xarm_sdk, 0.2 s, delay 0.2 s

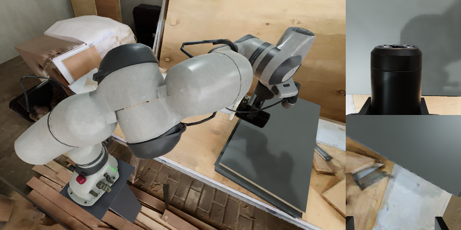R 645 -485 259, 0 0 -100, 94 35 0, 88. L 452 -117 214, 1 1 -100, -99 15 -1, 52. Camera -123 -5 744, 59 28 -76, 43 -90 0
right.set_servo_cartesian([644.8, -484.7, 259.2, -179.9, 0.1, 110.3])
right.set_gripper_position(848)
left.set_servo_cartesian([452.2, -116.8, 213.7, -179.7, 0.4, -98.6])
left.set_gripper_position(500)

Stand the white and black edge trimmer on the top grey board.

right.set_servo_cartesian([644.6, -484.9, 259.2, -179.7, 0.1, 110.2])
right.set_gripper_position(850)
left.set_servo_cartesian([398.6, -201.1, 200.6, -179.8, 0.3, -98.6])
left.set_gripper_position(113)
